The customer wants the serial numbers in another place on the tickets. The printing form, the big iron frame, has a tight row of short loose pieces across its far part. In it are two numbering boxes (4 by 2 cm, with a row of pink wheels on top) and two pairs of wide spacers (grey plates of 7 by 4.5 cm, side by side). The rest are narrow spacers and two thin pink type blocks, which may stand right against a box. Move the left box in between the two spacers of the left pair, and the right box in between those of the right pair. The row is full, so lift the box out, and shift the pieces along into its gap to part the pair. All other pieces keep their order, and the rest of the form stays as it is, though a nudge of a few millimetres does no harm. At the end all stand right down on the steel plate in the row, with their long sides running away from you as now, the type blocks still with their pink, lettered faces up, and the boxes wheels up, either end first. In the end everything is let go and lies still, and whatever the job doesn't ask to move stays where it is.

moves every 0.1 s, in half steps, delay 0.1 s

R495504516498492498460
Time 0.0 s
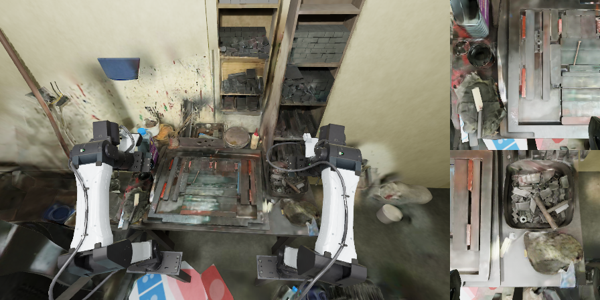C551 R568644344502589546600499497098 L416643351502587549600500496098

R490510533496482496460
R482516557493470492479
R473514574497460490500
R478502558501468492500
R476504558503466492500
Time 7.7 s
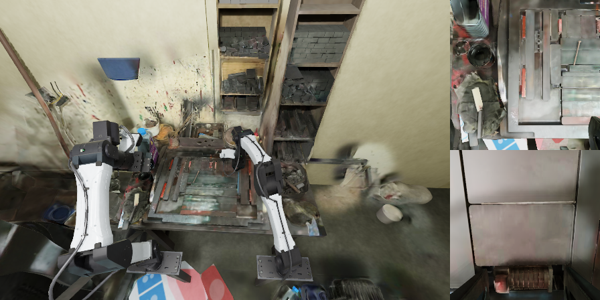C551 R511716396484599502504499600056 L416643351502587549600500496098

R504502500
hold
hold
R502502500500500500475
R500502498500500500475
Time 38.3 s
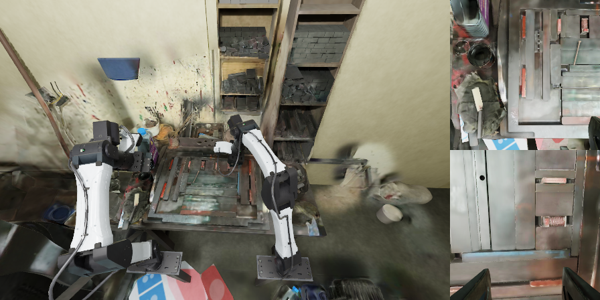C551 R504680379475596512504489599053 L416643351502587549600500496098

hold
hold
hold
hold
hold
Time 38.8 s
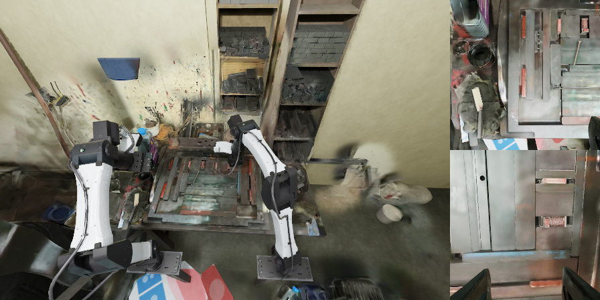C551 R504680379475596512504489599053 L416643351502587549600500496098

hold
hold
hold
hold
hold
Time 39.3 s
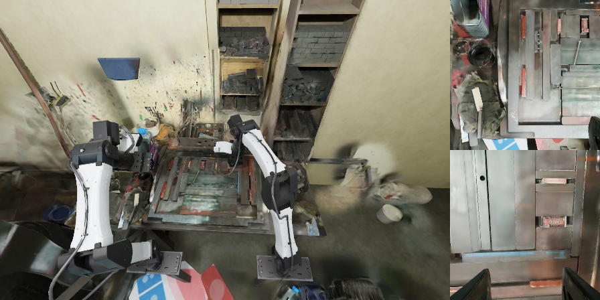C551 R504680379475596512504489599053 L416643351502587549600500496098

hold
hold
hold
hold
hold
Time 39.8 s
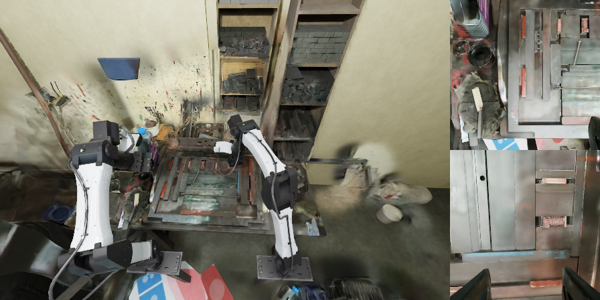C551 R504680379475596512504489599053 L416643351502587549600500496098

done
